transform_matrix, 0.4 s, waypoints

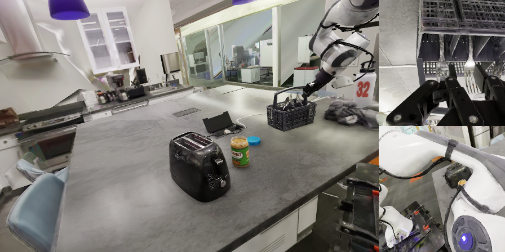R 426 -631 173, 59 -20 -78, 42 91 8, 30. Camera 238 582 502, 62 -70 -36, -78 -61 -15
matrix: -0.690 0.415 0.592 0.426 0.373 0.906 -0.201 -0.631 -0.620 0.082 -0.780 0.173; gripper: 0.030

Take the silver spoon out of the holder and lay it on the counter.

matrix: -0.617 0.434 0.656 0.464 0.462 0.875 -0.145 -0.592 -0.637 0.213 -0.741 0.182
